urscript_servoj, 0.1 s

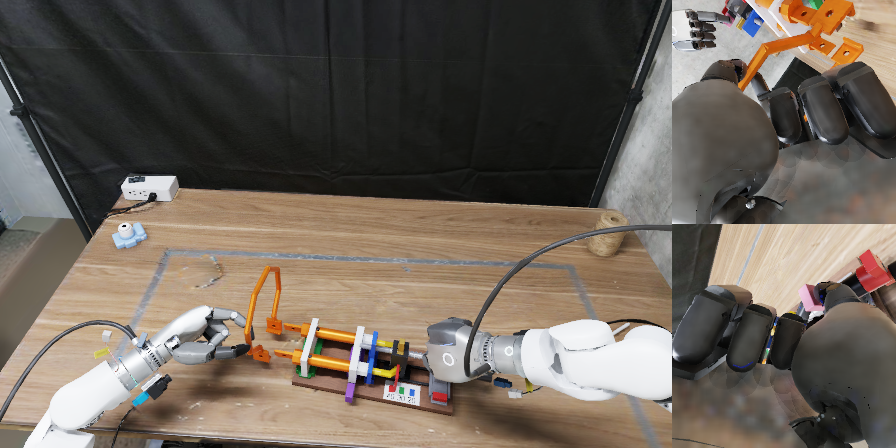R joints -66 -65 -2 -140 -93 47 11, 413 -146 122, 82 -18 -55, -17 -98 7, 8, tips -65 -155 226, -66 -171 228, -31 -138 134, -12 -143 127, 7 -146 125. L joints 68 43 7 -74 -26 -55 -35, 394 212 150, -15 -95 -28, 99 -15 -1, 8, tips -47 161 216, -48 179 217, -18 147 127, 0 152 117, 17 159 112. Camera -65 50 836, 75 2 -66, 4 -100 1
servoj([-1.1563, -1.1422, -0.0426, -2.4427, -1.6203, 0.8282, 0.1845]) # right
rq_move(233) # right
set_thumb([-0.065, -0.155, 0.226]) # right
set_index([-0.066, -0.171, 0.228]) # right
set_middle([-0.031, -0.138, 0.134]) # right
set_ring([-0.012, -0.143, 0.127]) # right
set_little([0.007, -0.146, 0.125]) # right
servoj([1.1840, 0.7494, 0.1201, -1.2908, -0.4479, -0.9626, -0.6166]) # left
rq_move(233) # left
set_thumb([-0.047, 0.161, 0.216]) # left
set_index([-0.048, 0.179, 0.217]) # left
set_middle([-0.018, 0.147, 0.127]) # left
set_ring([0.000, 0.152, 0.117]) # left
set_little([0.017, 0.159, 0.112]) # left

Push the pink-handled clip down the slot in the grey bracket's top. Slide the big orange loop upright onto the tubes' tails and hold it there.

servoj([-1.1585, -1.1352, -0.0639, -2.4300, -1.6435, 0.8202, 0.1754]) # right
rq_move(255) # right
set_thumb([-0.066, -0.154, 0.226]) # right
rq_move(255) # left
set_ring([0.000, 0.153, 0.117]) # left
